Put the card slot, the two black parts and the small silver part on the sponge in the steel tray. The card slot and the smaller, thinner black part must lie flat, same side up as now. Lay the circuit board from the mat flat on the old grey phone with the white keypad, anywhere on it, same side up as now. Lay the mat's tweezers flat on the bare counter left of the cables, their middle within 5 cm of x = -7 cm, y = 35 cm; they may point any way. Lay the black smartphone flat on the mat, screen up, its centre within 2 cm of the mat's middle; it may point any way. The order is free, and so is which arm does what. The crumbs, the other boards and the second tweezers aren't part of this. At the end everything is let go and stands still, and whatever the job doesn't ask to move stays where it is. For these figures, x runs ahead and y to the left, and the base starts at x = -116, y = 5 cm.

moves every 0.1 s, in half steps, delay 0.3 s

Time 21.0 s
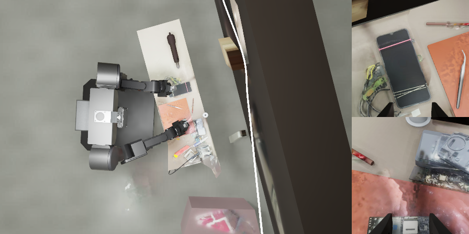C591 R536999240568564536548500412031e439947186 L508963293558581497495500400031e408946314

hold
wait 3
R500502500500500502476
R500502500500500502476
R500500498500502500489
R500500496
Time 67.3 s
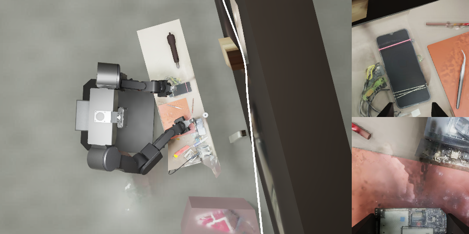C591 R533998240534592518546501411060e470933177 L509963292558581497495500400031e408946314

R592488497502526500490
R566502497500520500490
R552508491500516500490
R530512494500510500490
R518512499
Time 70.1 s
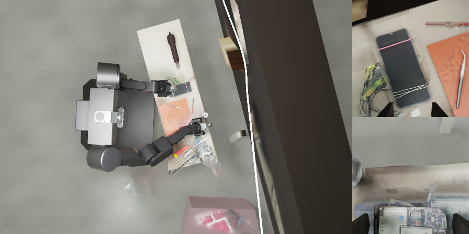C591 R560997236541591508521500402071e482927188 L508964291557582496493500400031e408946314

R493460486500502496500 L494580422501516516500e529508486
R470462455499506486500 L494576424501516516500e536508490
R437476435501510482500 L493568432503518516500
R400486419503514482500 L500558456503512512500
R392474417503514478500 L508550462502508506500
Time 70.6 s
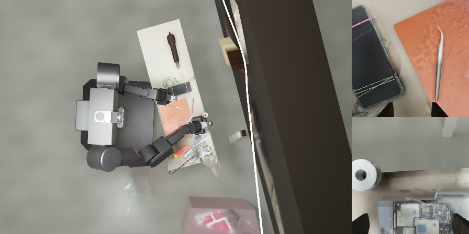C591 R560987237546588509519500402071e477929183 L506981276546588490480499402031e411947311

R398460427505512474500 L511538473
R402456429505514474500 L509530480e526502503
R411462434503512478500 L505516488e523502511
R417470438499510480500 L505506490
R435474445497508484500e412502464 L502504508
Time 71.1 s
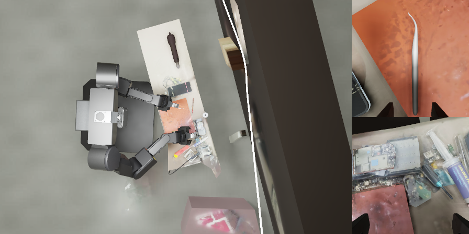C591 R536982218564577503504500400071e453936166 L507991269541591490476500403031e417948310

R442480455500506490500e423498472 L502506508
R458486464500508492500 L502504508
R468490468498504494500 L502504506
R485496477 L502504504
R489500481 Le509500514
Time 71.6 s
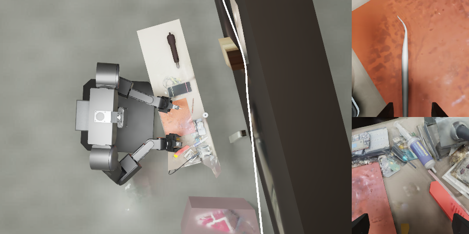C591 R521976208573568498496501400071e434938158 L507992267540591489475499403031e419949310

R493502484 Le509500512
R493502486
R493502486
R493502486
R493504488
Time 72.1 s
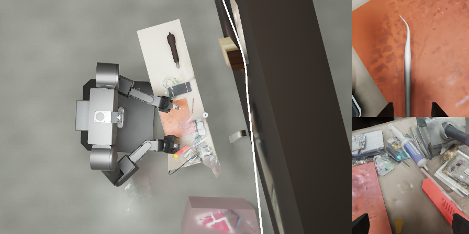C591 R520975207575567498496501400071e431938157 L507992268540591489474500403031e420948312

R496502494
hold
hold
hold
hold
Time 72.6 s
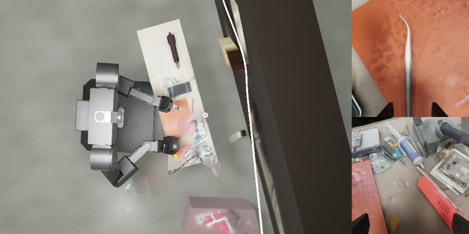C591 R519975205574567497496500400071e430937156 L507992268540591489474500403031e420948312

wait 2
L504502500
L508506500
L510508500
L510510498
L508510498
L508510498
L510510496e516500505
L508510496e518500507
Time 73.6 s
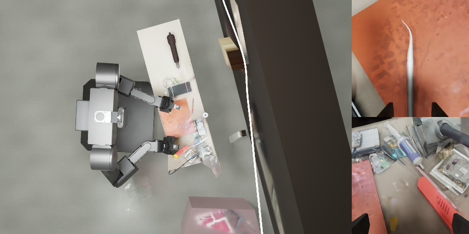C591 R519975205574567497496500400071e430937156 L510994268541591490474501403031e422949312

L510510500
L506514506
L506514504
L504512502
L506514502
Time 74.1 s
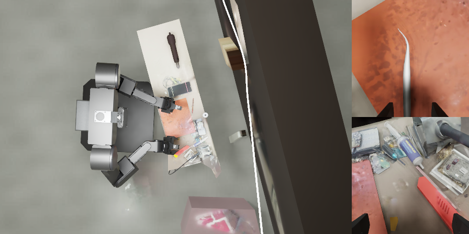C591 R519975205574567497496500400071e430937156 L512996267541591489474500403031e425949312

L504512502
L504512502
L504512500
L504512500
L500510498e510498507
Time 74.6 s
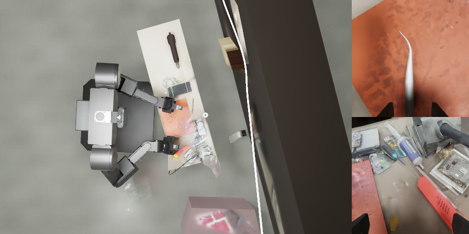C591 R519975205574567497496500400071e430937156 L513999267541591490474500403031e427949312

L500508498e508498508
L500508502
L500510508
L498510506
L498508506
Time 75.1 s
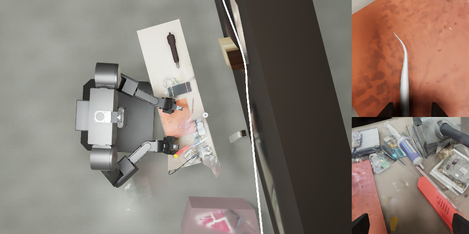C591 R519975205574567497496500400071e430937156 L514999266541591489474500403031e428949313

L500500500
L500500500500500500500
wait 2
L498500500500500500468
L498500500500500500468
L498500500500500500484
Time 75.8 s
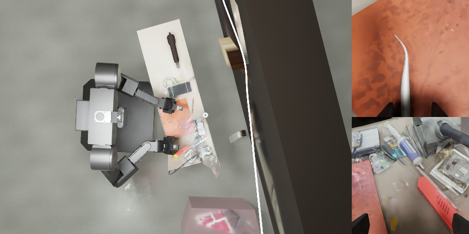C591 R519975205574567497496500400071e430937156 L514999266541590489474500403031e429949313

L498500500500500500494
L498500502500500500494
L498500500500500500494
L500500502
hold
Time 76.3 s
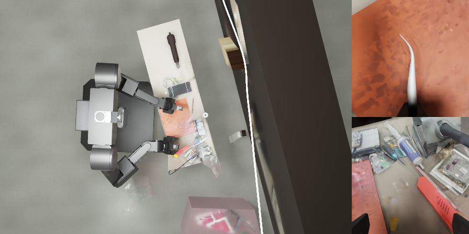C591 R519975205574567497496500400071e430937156 L514999266541590489474500403006e429949313

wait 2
L500486502
L500474500
L502446506
L503426512
L494432550500500494494
L480450585
L468478622
L467488636
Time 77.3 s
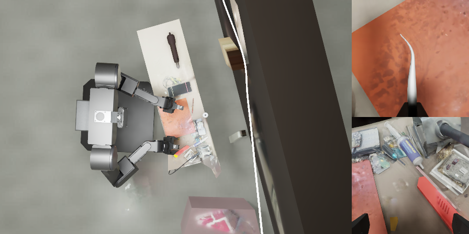C591 R519975205574567497496500400071e430937156 L514990268541590488473500404006e426947318

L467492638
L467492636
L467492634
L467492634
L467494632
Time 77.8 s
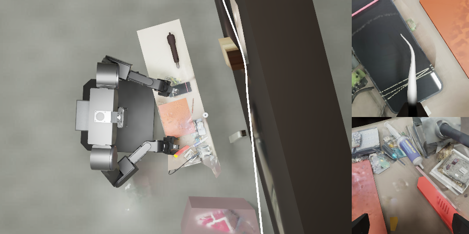C591 R519975205574567497496500400071e430937156 L505989300540591488473499404006e415939339

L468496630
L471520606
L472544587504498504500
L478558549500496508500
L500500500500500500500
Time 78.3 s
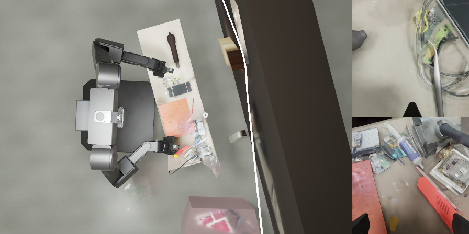C591 R519975205574567497496500400071e430937156 L499988329544589488473501404000e407927357

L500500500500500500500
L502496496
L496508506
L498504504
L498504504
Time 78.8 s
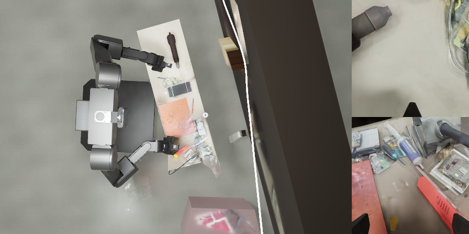C591 R519975205574567497496500400071e430937156 L497993334542590488473500404000e406924360

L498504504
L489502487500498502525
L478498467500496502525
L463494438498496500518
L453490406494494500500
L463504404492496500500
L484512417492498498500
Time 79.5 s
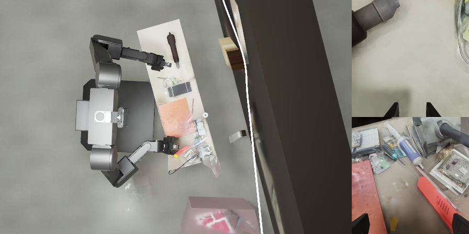C591 R519975205574567497496500400071e430937156 L494993333542591493476503403024e404925358

L502518454
L508520470
L511514485
L505508488
L501504486
